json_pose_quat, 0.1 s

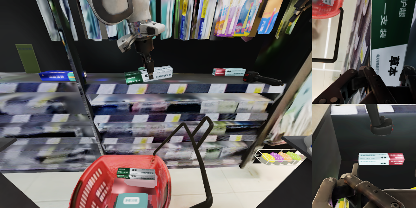R 348 -630 291, 46 1 -89, 0 100 0, 87. L 325 14 68, 22 -16 -96, 95 28 17, 36. Camera -217 -4 198, 88 -2 -47, -2 -100 1
{"right": {"position": [0.348, -0.630, 0.291], "rotation": [0.238, -0.002, 0.971, 0.002], "gripper": 0.087}, "left": {"position": [0.325, 0.014, 0.068], "rotation": [0.134, 0.599, 0.789, 0.002], "gripper": 0.036}}

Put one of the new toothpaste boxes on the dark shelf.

{"left": {"position": [0.383, -0.012, 0.063], "rotation": [0.106, 0.708, 0.698, 0.005], "gripper": 0.000}}
